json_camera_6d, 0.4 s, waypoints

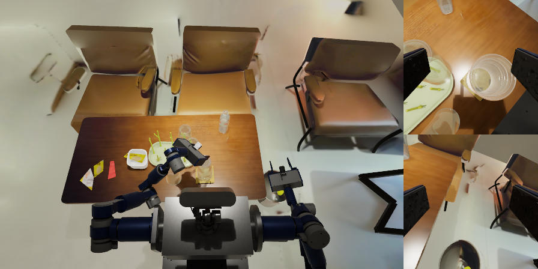R 428 153 1340, 3 -62 79, 94 -24 -23, 86. L -3 92 1276, 42 7 91, 70 62 -37, 86. Camera 1414, -1 -50 -87
{"right": {"position": [0.428, 0.153, 1.340], "rotation": [-0.328, -0.751, -0.573, 0.944, -0.240, -0.226], "gripper": 0.086}, "left": {"position": [-0.003, 0.092, 1.276], "rotation": [0.583, -0.785, -0.208, 0.698, 0.615, -0.366], "gripper": 0.086}}

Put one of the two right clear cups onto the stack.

{"right": {"position": [0.426, 0.152, 1.339], "rotation": [-0.329, -0.751, -0.572, 0.944, -0.241, -0.226], "gripper": 0.086}, "left": {"position": [-0.052, 0.032, 1.321], "rotation": [0.283, -0.952, -0.121, 0.937, 0.301, -0.176], "gripper": 0.086}}
